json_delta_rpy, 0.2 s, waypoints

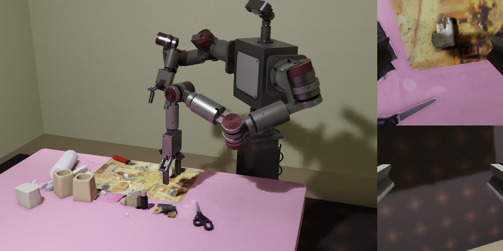R 312 -465 144, 30 1 -95, 65 -74 20, 82. L 464 240 68, 2 0 -100, -73 -68 -2, 82. Camera 946 1736 869, -33 -88 -34, -94 35 0

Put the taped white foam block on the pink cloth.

{"right": {"position": {"x": 0.2, "y": 0.0, "z": 0.1}}, "left": {"position": {"x": -1.6, "y": -0.7, "z": 0.5}, "rotation": {"roll": -0.2, "pitch": 0.5, "yaw": 0.3}}}
